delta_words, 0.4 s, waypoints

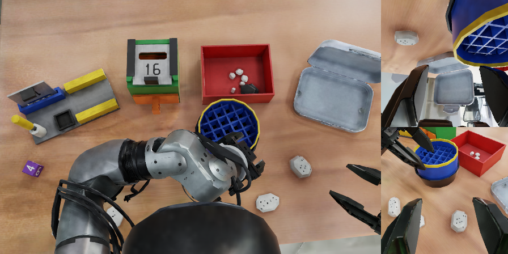R 251 532 45, -72 40 56, 64 9 76, 49. L 109 583 109, 49 77 40, -59 -4 81, 52. Camera 689, 0 97 25, 100 0 0

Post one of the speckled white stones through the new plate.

R right 0 open 1 L left 4 up 102 near 2 tipaway 0 open 4
